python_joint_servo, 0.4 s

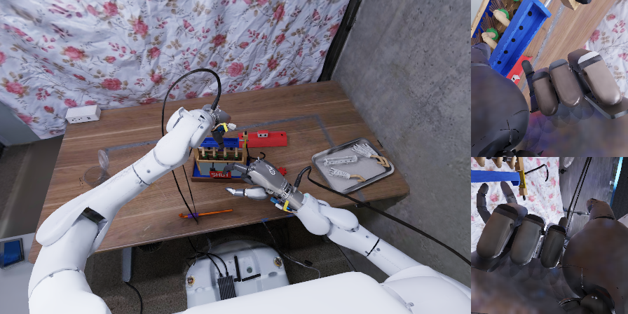R joints -78 -49 -16 -123 -33 25 -22, 377 -1 259, 27 88 -38, -82 0 -58, 36, tips -47 -133 237, -47 -181 242, -20 -140 138, -1 -141 133, 16 -150 128. L joints 3 36 61 -117 53 20 -63, 564 -3 224, 6 25 -97, 98 -20 1, 47, tips -90 133 214, -89 195 219, -43 153 124, -25 150 119, -9 162 112. Camera 41 38 878, 56 -10 -83, -18 -98 0
right.servo_j([-1.358, -0.855, -0.272, -2.141, -0.583, 0.444, -0.385])
right.gripper.move(0.036)
right.move_thumb(-0.047, -0.133, 0.237)
right.move_index(-0.047, -0.181, 0.242)
right.move_middle(-0.020, -0.140, 0.138)
right.move_ring(-0.001, -0.141, 0.133)
right.move_little(0.016, -0.150, 0.128)
left.servo_j([0.056, 0.635, 1.061, -2.036, 0.932, 0.355, -1.092])
left.gripper.move(0.047)
left.move_thumb(-0.090, 0.133, 0.214)
left.move_index(-0.089, 0.195, 0.219)
left.move_middle(-0.043, 0.153, 0.124)
left.move_ring(-0.025, 0.150, 0.119)
left.move_little(-0.009, 0.162, 0.112)

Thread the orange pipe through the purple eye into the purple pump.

right.gripper.move(0.035)
left.servo_j([0.110, 0.814, 0.917, -2.235, 0.736, 0.431, -1.030])
left.gripper.move(0.048)
